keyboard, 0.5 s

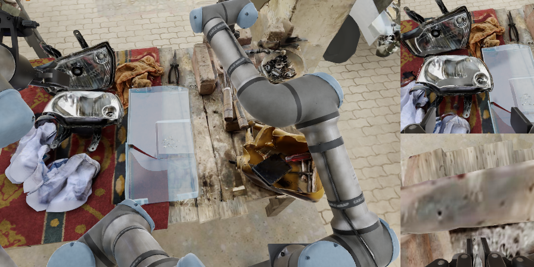R 116 831 919, 0 100 6, 100 0 1, 13. L -349 494 413, -1 87 49, 100 1 -1, 88. Camera 923, 2 87 50, 100 -2 0

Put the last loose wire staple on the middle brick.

R> r28 s6 i3 x1
